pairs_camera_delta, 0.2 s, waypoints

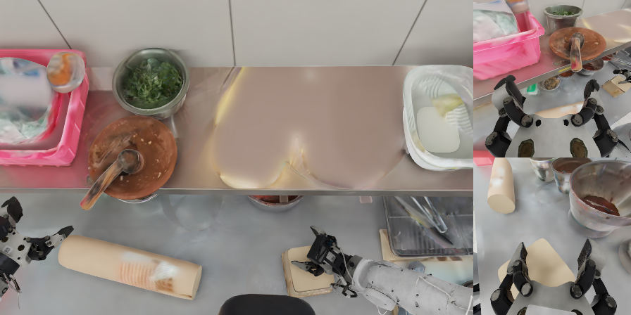R 182 246 1173, -77 -29 57, 52 -80 30, 104. L -396 114 869, 42 -73 55, 91 37 -19, 120. Camera 1324, -5 -38 -92

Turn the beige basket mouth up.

R: position x=+1 y=+6 z=+8 rotation rx=+2.5 ry=-6.4 rz=-1.2 grip=-1
